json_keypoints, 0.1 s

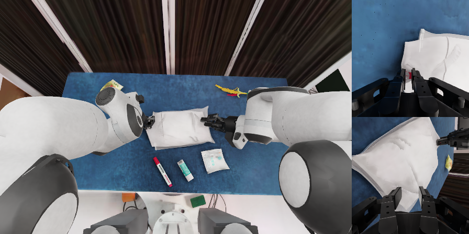R 481 -162 58, 32 75 -58, 23 53 82, 32. L 472 105 33, 3 -26 -96, 10 -96 26, 10. Camera 193 -12 860, 36 -2 -93, -1 -100 1
{"right": {"points": [442.0, -252.2, 127.6, 474.9, -175.8, 37.3, 486.6, -148.4, 79.6]}, "left": {"points": [468.9, 136.4, 148.9, 473.4, 90.7, 37.0, 470.5, 119.0, 29.2]}}

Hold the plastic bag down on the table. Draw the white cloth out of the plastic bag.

{"right": {"points": [441.8, -252.1, 127.8, 474.7, -176.0, 37.2, 486.6, -148.3, 79.9]}, "left": {"points": [467.7, 138.4, 149.9, 471.7, 97.4, 36.7, 469.7, 116.6, 31.4]}}
